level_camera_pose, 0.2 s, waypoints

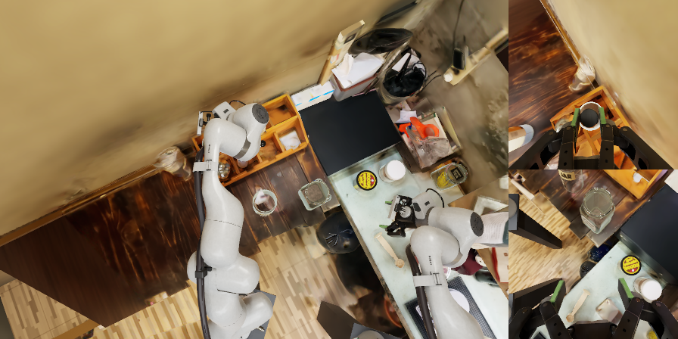R 489 1287 97, -45 88 14, 31 0 95, 83. L -180 1264 388, -59 81 1, 2 0 100, 29. Camera 1552, 0 98 21, 100 0 0
R622822274455588514531500595083 L455816347441581501502500600029

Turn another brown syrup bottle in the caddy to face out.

L455815348442581488481501598000
